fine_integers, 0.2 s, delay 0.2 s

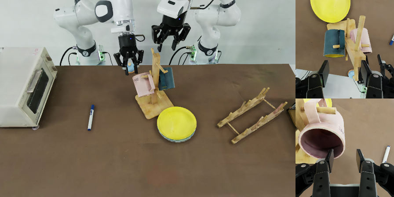R 412 -86 205, 62 11 -78, 42 -89 21, 42. L 448 57 371, 3 -11 -99, 26 -96 12, 55. Camera 1066 -35 892, -59 2 -81, 3 100 1
41247,-8641,20549,28158,7343,10233,4203,44772,5728,37135,30017,3921,236,5472

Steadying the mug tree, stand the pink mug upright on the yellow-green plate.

41131,-8770,20593,28132,7317,10285,4201,44818,3107,37033,30803,4086,173,5440
